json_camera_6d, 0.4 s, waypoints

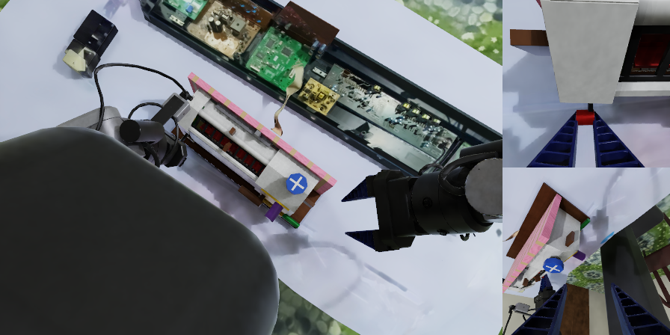R 171 85 738, -47 18 86, 9 98 -16, 55. L -169 -53 953, 22 -10 97, 79 60 -12, 19. Camera 989, 0 -18 -98
{"right": {"position": [0.171, 0.085, 0.738], "rotation": [0.878, 0.001, 0.478, 0.086, 0.983, -0.161], "gripper": 0.055}, "left": {"position": [-0.169, -0.053, 0.953], "rotation": [0.565, -0.797, -0.212, 0.795, 0.595, -0.119], "gripper": 0.019}}

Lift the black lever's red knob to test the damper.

{"right": {"position": [0.171, 0.085, 0.737], "rotation": [0.878, 0.000, 0.479, 0.087, 0.983, -0.160], "gripper": 0.056}, "left": {"position": [-0.167, -0.057, 0.944], "rotation": [0.580, -0.796, -0.171, 0.791, 0.601, -0.114], "gripper": 0.000}}
